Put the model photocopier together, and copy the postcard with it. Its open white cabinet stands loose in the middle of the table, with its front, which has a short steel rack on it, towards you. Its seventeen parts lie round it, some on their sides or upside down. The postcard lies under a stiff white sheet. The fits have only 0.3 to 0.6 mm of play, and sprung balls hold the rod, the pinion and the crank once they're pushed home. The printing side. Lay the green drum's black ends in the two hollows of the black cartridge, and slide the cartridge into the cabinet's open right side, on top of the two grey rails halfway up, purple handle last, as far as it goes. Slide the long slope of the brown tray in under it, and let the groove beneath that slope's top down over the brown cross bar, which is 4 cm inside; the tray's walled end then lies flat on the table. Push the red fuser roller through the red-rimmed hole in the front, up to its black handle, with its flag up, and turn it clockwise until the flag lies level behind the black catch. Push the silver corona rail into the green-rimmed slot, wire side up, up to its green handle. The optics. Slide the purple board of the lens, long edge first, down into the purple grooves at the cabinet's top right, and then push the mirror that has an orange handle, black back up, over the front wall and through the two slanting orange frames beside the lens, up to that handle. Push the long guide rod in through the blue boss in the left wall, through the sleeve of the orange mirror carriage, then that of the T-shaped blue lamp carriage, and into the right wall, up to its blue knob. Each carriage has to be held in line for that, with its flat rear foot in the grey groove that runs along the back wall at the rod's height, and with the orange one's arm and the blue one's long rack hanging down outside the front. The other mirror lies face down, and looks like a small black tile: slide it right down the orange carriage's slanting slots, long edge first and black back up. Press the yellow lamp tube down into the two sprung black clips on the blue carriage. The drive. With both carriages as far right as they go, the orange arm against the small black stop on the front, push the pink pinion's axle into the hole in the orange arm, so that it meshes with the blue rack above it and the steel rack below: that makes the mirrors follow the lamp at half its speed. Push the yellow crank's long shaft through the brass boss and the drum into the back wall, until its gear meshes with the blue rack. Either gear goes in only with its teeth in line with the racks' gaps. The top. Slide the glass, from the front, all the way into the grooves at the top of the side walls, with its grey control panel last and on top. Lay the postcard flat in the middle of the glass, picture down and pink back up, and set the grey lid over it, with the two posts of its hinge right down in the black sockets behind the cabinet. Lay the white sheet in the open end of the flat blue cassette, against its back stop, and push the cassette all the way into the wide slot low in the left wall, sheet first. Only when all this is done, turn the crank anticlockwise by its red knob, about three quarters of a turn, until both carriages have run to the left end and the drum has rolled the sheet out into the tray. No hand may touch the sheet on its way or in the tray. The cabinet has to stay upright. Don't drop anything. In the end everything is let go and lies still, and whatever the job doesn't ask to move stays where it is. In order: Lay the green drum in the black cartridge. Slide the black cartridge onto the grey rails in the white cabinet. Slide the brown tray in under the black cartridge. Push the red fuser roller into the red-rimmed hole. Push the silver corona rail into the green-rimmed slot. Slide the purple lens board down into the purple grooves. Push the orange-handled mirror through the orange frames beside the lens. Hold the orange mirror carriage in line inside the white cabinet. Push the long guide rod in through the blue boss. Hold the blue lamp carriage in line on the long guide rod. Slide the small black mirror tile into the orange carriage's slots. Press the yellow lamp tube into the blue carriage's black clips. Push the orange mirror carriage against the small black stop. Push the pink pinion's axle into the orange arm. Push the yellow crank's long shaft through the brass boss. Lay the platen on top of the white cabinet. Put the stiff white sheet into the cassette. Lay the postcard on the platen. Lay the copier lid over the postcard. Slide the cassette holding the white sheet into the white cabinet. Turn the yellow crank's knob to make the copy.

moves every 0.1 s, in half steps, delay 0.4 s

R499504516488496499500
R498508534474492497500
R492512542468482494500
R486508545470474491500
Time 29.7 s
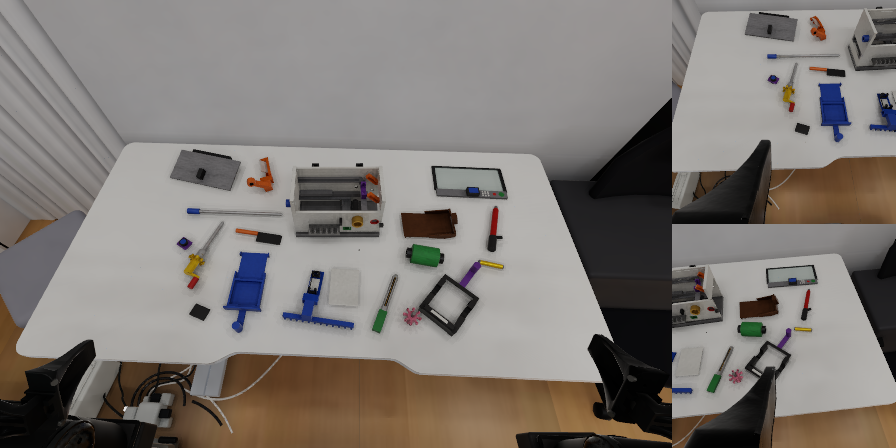C556 R576582269508560579599501490100 L422585270501565576600502497100

R482506545471470489500
R482508545471470487500
R482512547473468485466
R480514547473466485466
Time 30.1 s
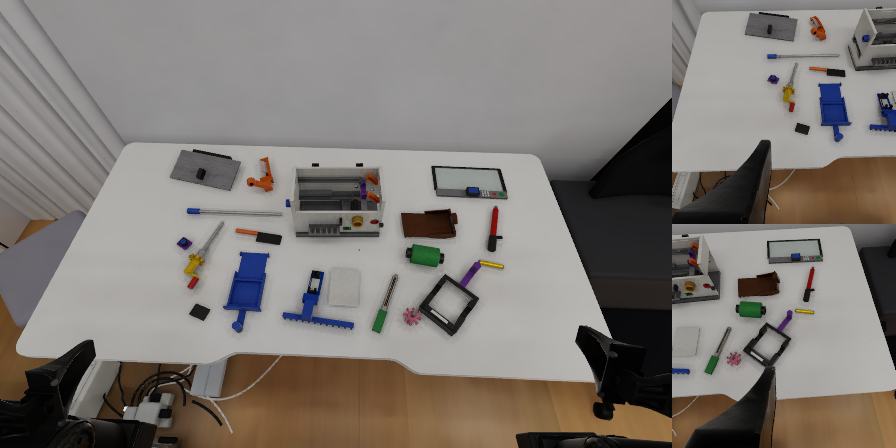C556 R575586274503574567600498497100 L422585270501565576600502497100

R478516551473466485481
R480518553475466485500
R481522557477464485500
R481526559477462485500
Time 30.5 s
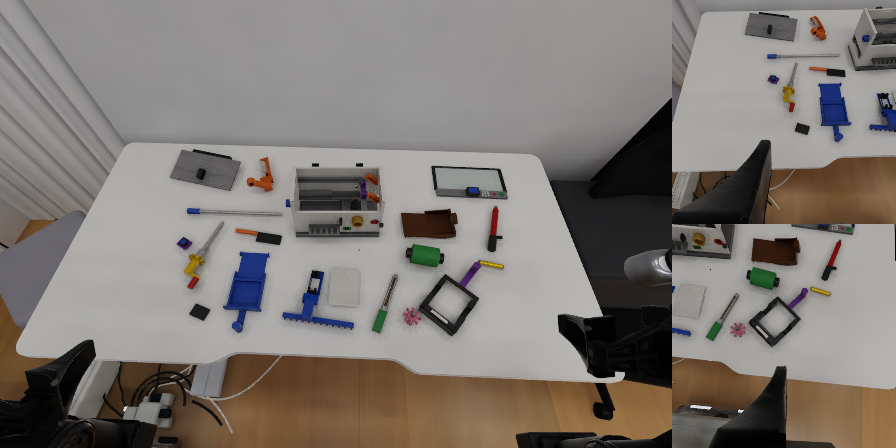C556 R572590280497586551599493516068 L422585270501565576600502497100

R477532561479462485500
R473536563479460487500
R473542567479460489500
R473546569481460489500
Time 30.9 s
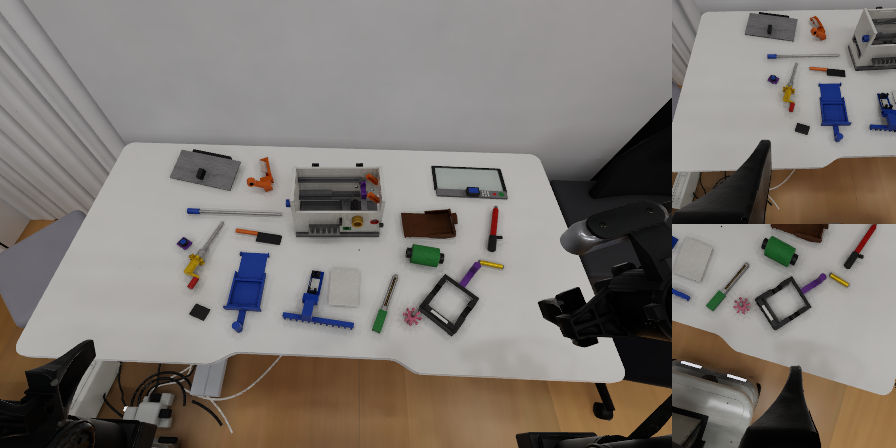C556 R569594287497593537594490533067 L422585270501565576600502497100

R480530549490472492500
R480532549492472494500
R478540553490470492500
R480536549492472494500
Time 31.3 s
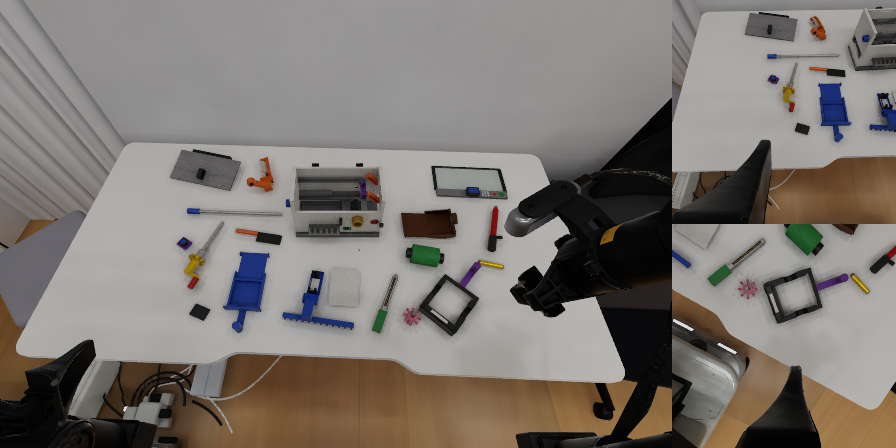C556 R566602296497598521584491554067 L422585270501565576600502497100

R478542551492472494500
R477548555492470494500
R477548555492470496500
R479552555494470496500
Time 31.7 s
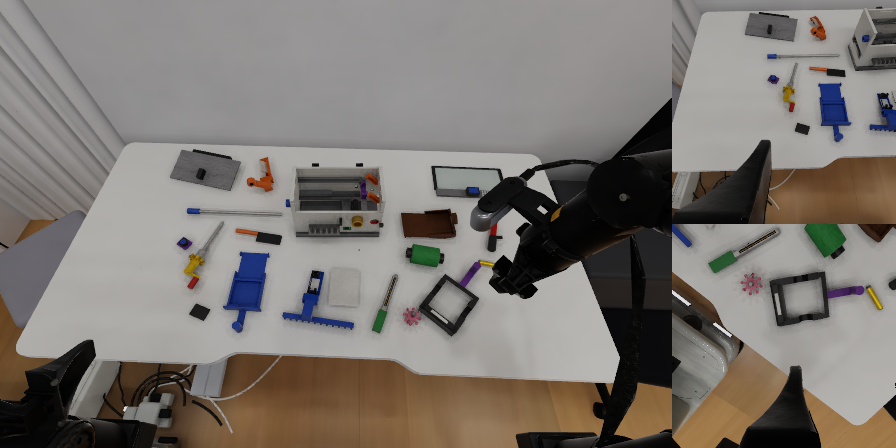C556 R562610304498599511573494568067 L422585270501565576600502497100

R479556555494468496500
R477562557494468496500
R475564557496468498500
R475566557498470498500
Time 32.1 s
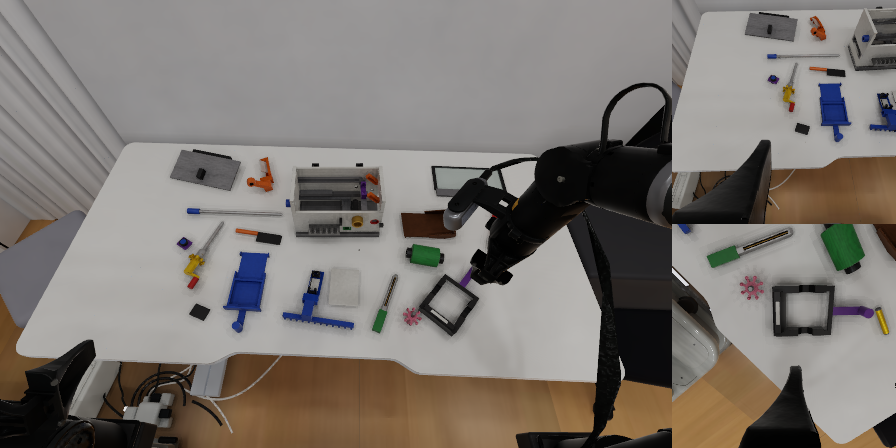C556 R559618310499600505563497578067 L422585270501565576600502497100

R475566557498470498500
R482544541500478500500
R484544541500478500500
R482552545500476500500
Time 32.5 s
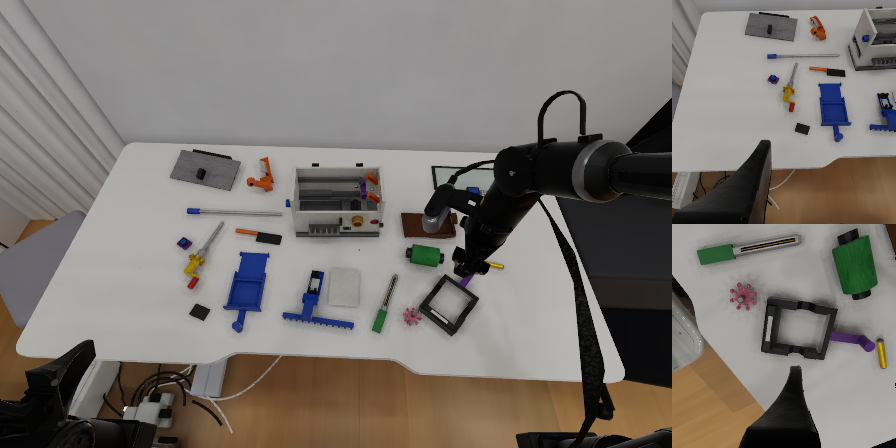C556 R556629318500600499549501587067 L422585270501565576600502497100

R480558549502474500500
R484544537502480500500
R486536533502482500500
R485532531502484500500
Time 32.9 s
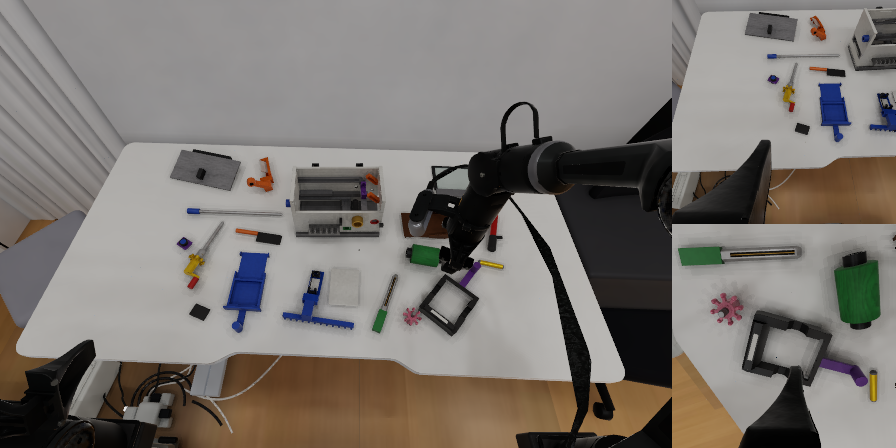C556 R553638325501600497538502593067 L422585270501565576600502497100

R485530531504484500500
R487526527504486500500
R489522523504488500500
R493516520502490500500
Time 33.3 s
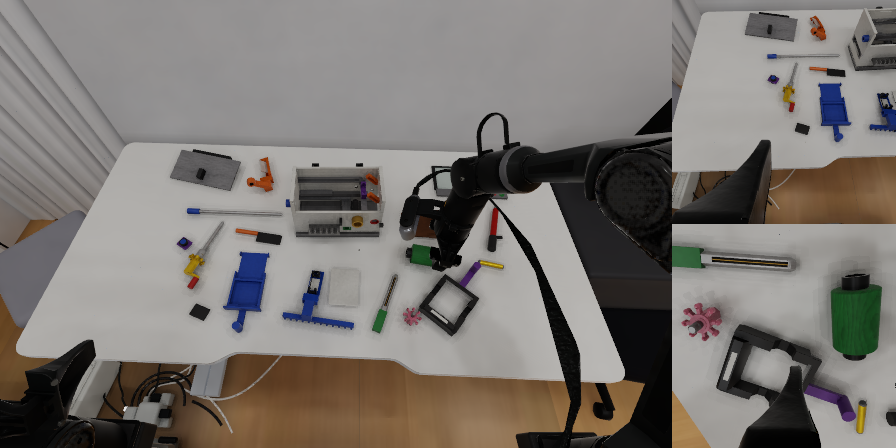C556 R551647330501600497528503596067 L422585270501565576600502497100

R493514518502490500500
R495512518502492500500
R495512516502492500500
R493512516502492500500
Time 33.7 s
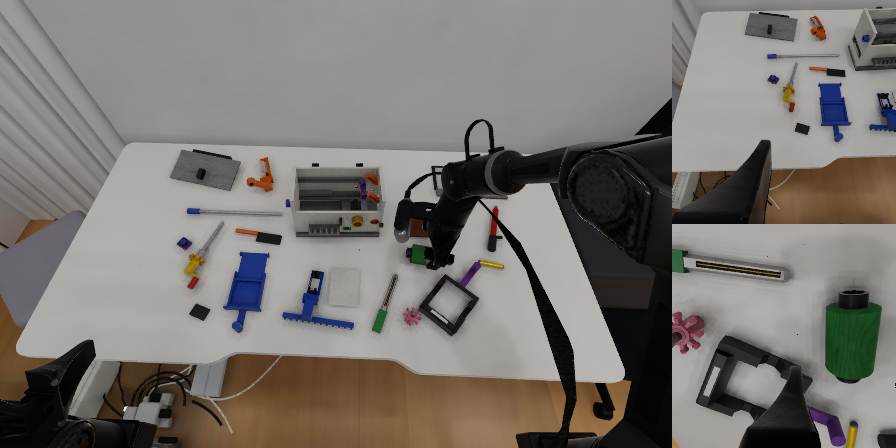C556 R549652333501600497523503597067 L422585270501565576600502497100

R495508514504494500500
R494502510504494500500
R496500508
R498500506
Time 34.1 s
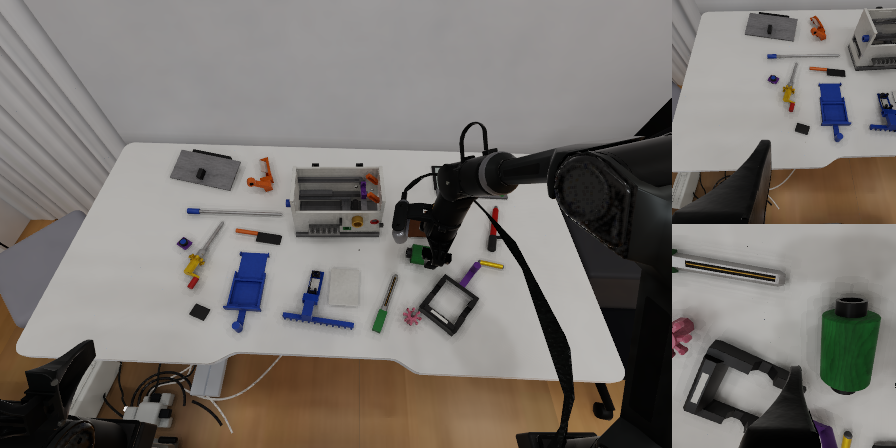C556 R549654335501600497520503598067 L422585270501565576600502497100

R498500506
R498498506
R498500504
R498498504
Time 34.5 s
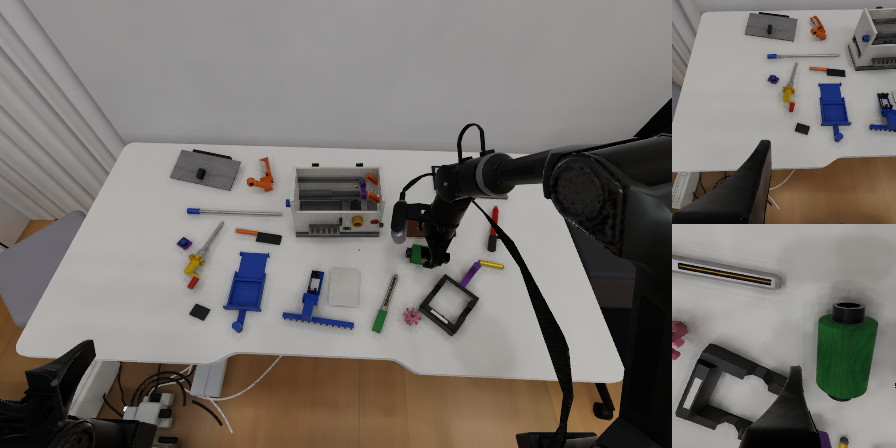C556 R548655335500600498518502598067 L422585270501565576600502497100

hold
hold
hold
hold
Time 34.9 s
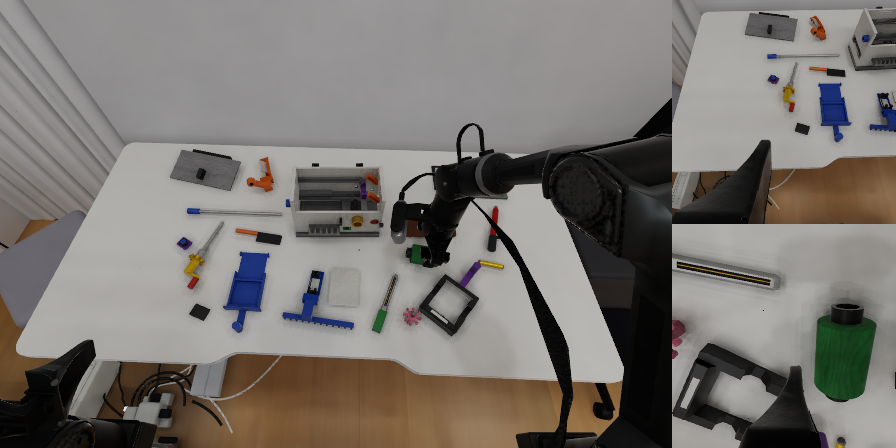C556 R548655336501600499517501599067 L422585270501565576600502497100

hold
R500516502
R500528504500502502500
R502534506
R502526506
R500520504
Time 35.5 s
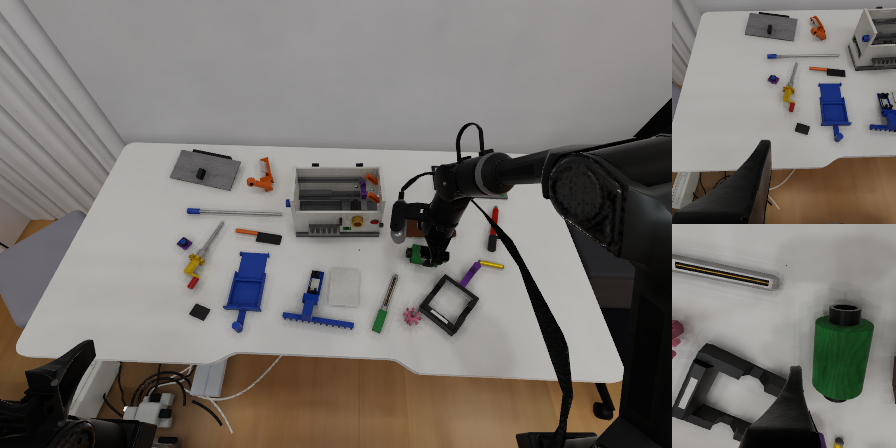C556 R548656336501600499517501599067 L422585270501565576600502497100

R500518504
R500518504
R500518502
R500516502
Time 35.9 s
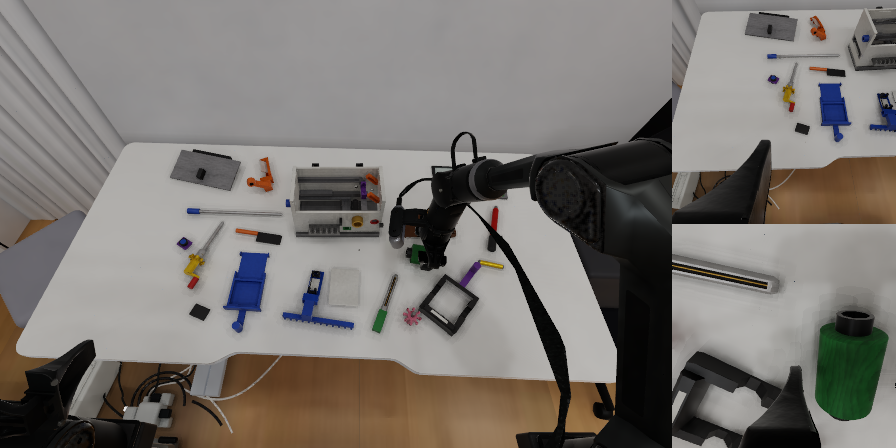C556 R548661336501600499516501599067 L422585270501565576600502497100

R500516502
R500510504
R500504504
hold
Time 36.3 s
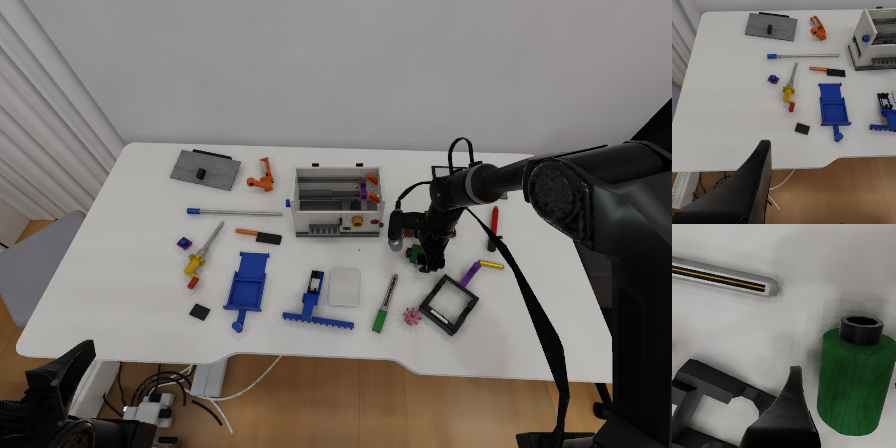C556 R548663336501600499515501599067 L422585270501565576600502497100

hold
hold
R502500500502504502460
R502500500502504502460
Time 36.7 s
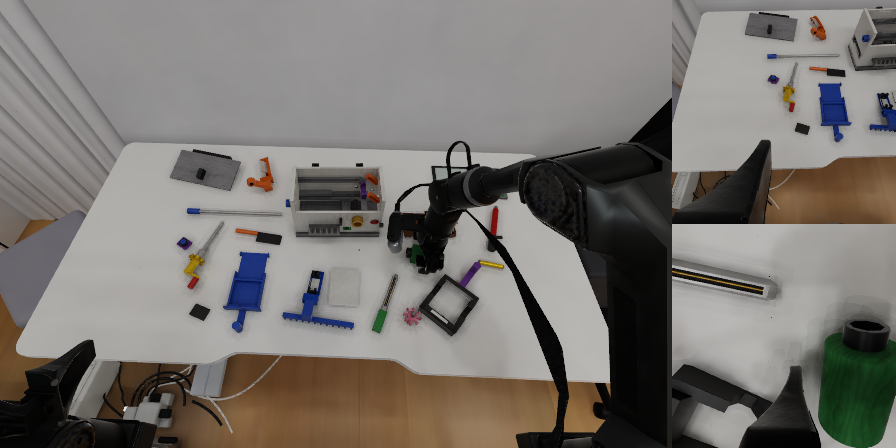C556 R548665337501600499515501599067 L422585270501565576600502497100

R502500500500502500460
R504500496498502500460
R502500494498502500460
R502500496498502500460
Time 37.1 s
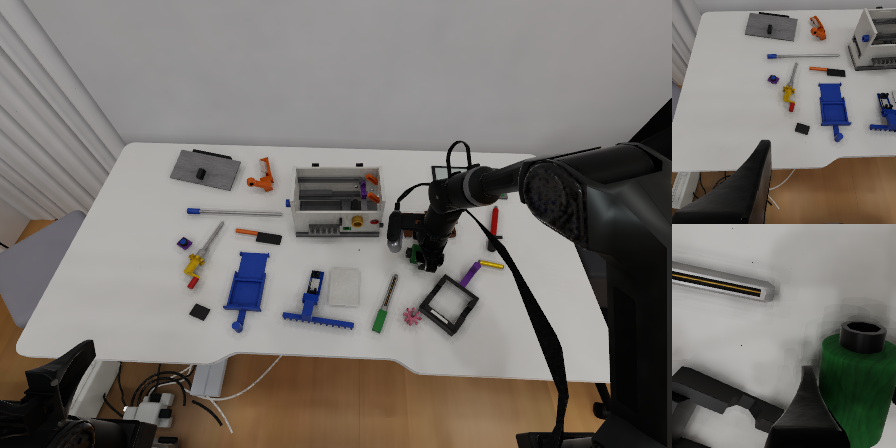C556 R548665337500600500516500599047 L422585270501565576600502497100

R502500496
R502500496
hold
hold
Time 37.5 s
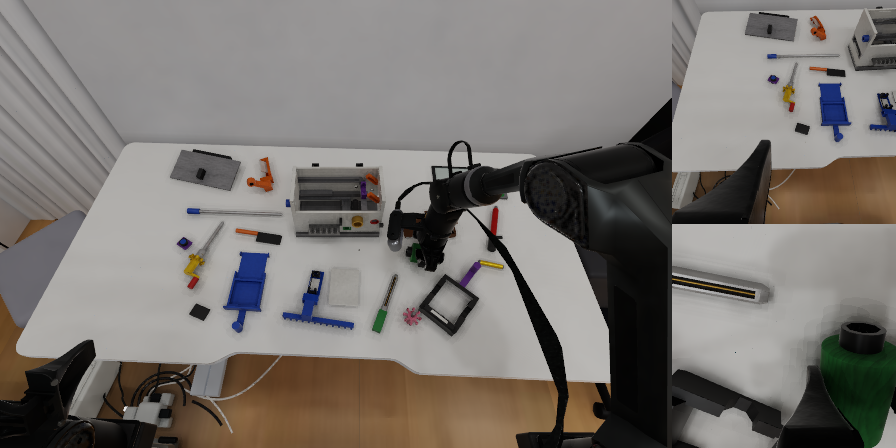C556 R548665338500600500517500599044 L422585270501565576600502497100

R502470492
R501440488500504500490
R510438467500518500490
R520448449500530500490
R527470433498540500490
R529484431500542502490
R527488439504544502490
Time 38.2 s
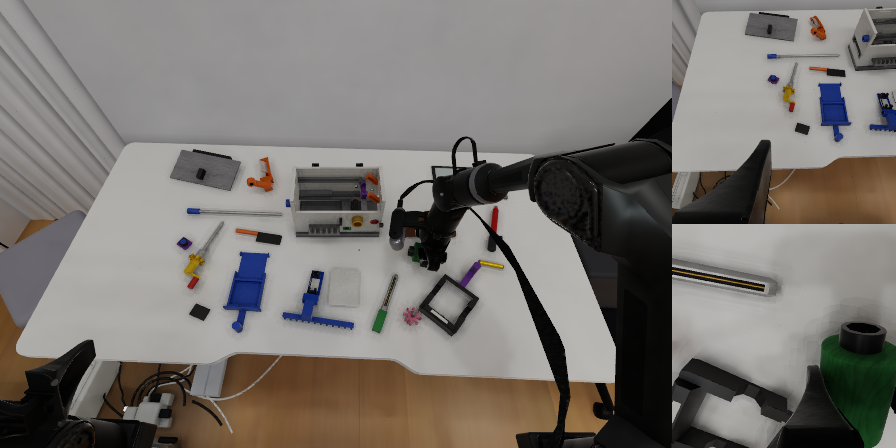C556 R549658335499600500520500598044 L422585270501565576600502497100

R525488443506542502490
R514488465506530502490
R513492471506526502490
R513496475506522502490
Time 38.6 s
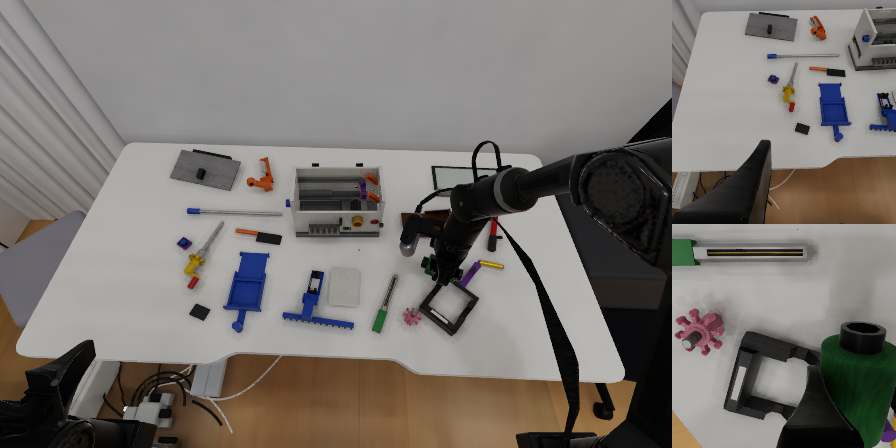C556 R553655323500600497539503592044 L422585270501565576600502497100

R513498473504524502490
R509500480504520502490
R504506492504512502490
R500512502504506502490
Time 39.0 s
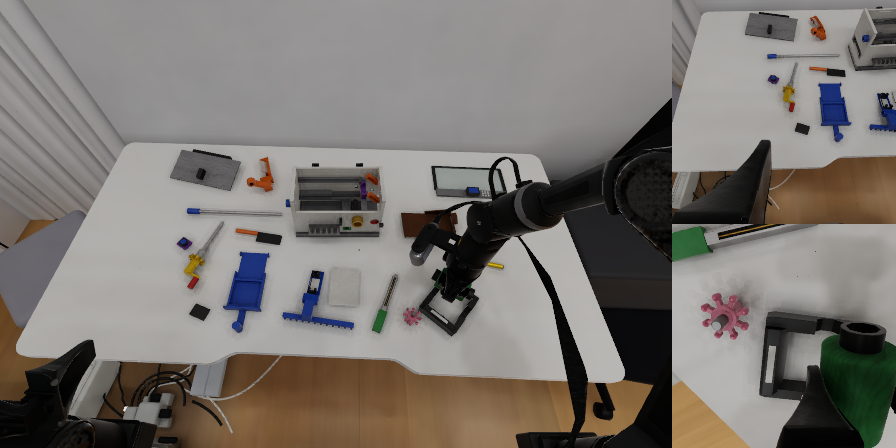C556 R557654314500600498556502583044 L422585270501565576600502497100

R498514508
R498518504
R500520502
R500520502
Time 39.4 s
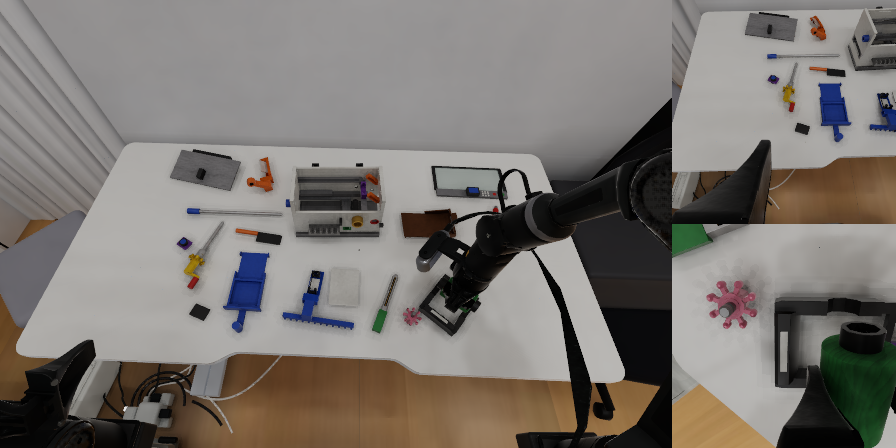C556 R558654310499600499563501578044 L422585270501565576600502497100

R500518502
R498512502
R498506502
R498504502
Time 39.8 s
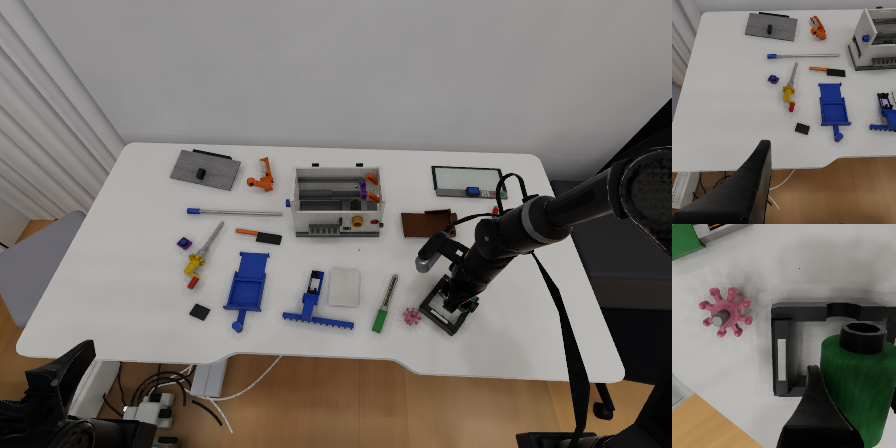C556 R558657311499600499564501577044 L422585270501565576600502497100

R498504502
R498504502
hold
hold
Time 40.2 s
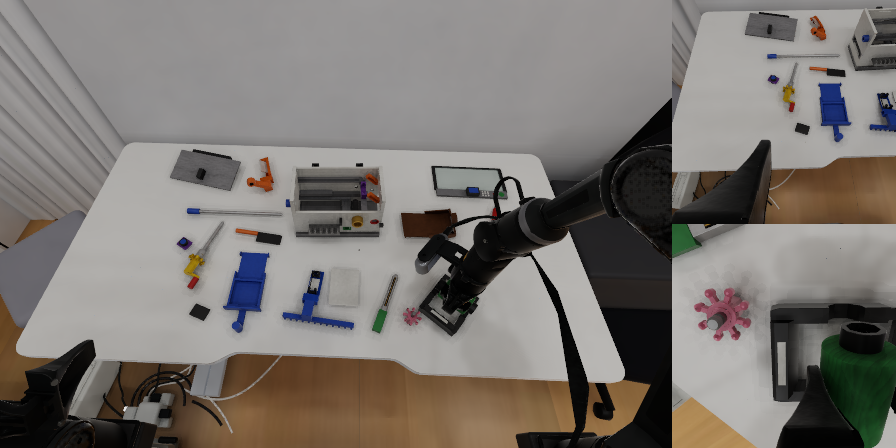C556 R558658311499600499564501577044 L422585270501565576600502497100

hold
hold
R498508504
R498516508
R498520508
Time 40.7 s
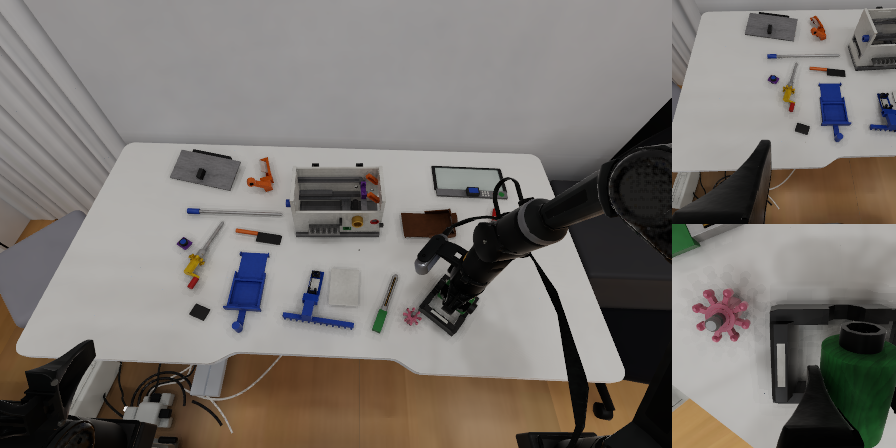C556 R558658311499600500564501577044 L422585270501565576600502497100

R497518512
R497514512
R496516510
R496520508
R496520506
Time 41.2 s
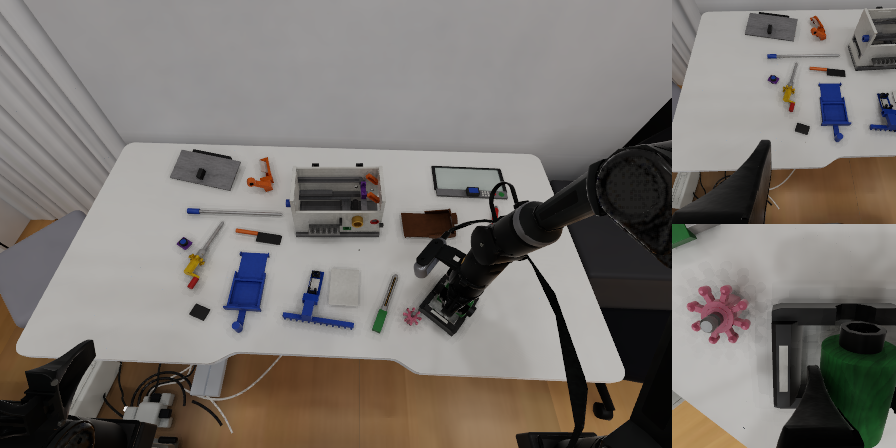C556 R559661310499600498563502577044 L422585270501565576600502497100

R496510508
R496504510
R496500510
R496500510
